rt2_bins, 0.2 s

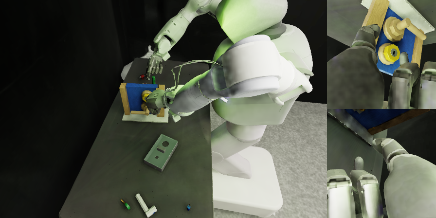R 501 -214 131, 8 91 -40, -10 41 91, 30, tips -51 -71 199, -48 -107 197, -29 -73 101, -9 -76 96, 11 -84 87. L 426 95 192, 9 -32 -94, 98 -12 13, 56, tips -52 64 199, -51 131 198, -23 80 98, -2 81 92, 15 86 84. Camera 364 727 826, 4 -70 -72, -100 -5 0

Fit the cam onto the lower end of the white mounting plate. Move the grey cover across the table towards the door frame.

0 129 122 126 122 126 129 166 128 128 128 128 128 128 128 128 128 128 128 128 128 128 128 126 135 122 135 127 125 98 128 128 128 128 128 128 128 128 128 128 128 128 128 128 128
